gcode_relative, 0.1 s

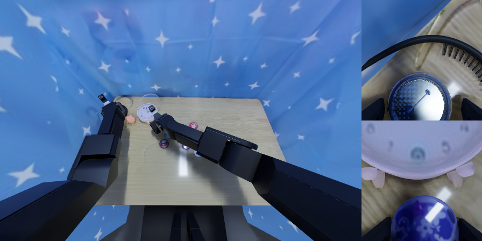R 542 150 15, 43 36 -83, 64 -77 0, 57. L 614 421 17, 40 39 -83, 69 -73 0, 68. Base. Camera 218 27 612, 50 -1 -87, -1 -100 1

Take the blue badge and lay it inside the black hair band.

T1 G91 G1 X-3.7 Y3.8 Z7.9 A0.3 B0.5 C0.2 S16.6
T2 G91 G1 X2.1 Y-1.9 Z9.2 A-0.3 B-0.3 C0.1 S68.9
